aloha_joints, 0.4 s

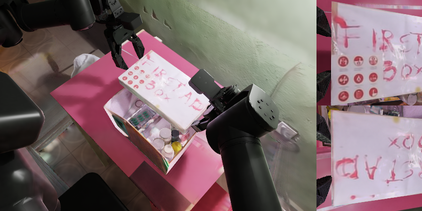R joints -105 -56 104 -104 -40 34 53, 508 -162 165, 12 41 -90, 99 3 15, 60. L joints -71 49 -60 -107 10 58 -80, 491 153 165, 3 -41 -91, -100 -8 0, 61. Camera 150 -336 876, 34 37 -86, 72 -70 -1
[-1.242, 0.855, -1.051, -1.864, 0.171, 1.006, -1.392, 0.65, -1.838, -0.970, 1.815, -1.819, -0.702, 0.588, 0.923, 0.63]

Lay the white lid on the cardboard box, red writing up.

[-1.176, 0.918, -1.000, -2.087, 0.221, 1.126, -1.337, 0.63, -1.835, -1.113, 1.789, -2.034, -0.705, 0.650, 0.899, 0.63]
